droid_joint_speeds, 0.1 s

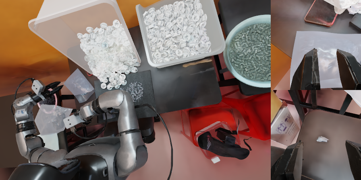R joints -85 -8 82 -4 68 38 5, 130 174 76, -20 67 -71, 96 28 -1, 48. L joints -38 76 -26 23 -40 16 -62, 331 244 115, 44 -62 -65, -81 -59 1, 20. Camera 181 -269 696, 7 20 -98, -20 -96 -21

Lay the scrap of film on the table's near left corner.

[0.00, -0.02, 0.00, -0.02, -0.01, 0.00, 0.00, 0.40, 0.00, 0.00, 0.00, 0.00, 0.00, 0.00, 0.00, 0.75]
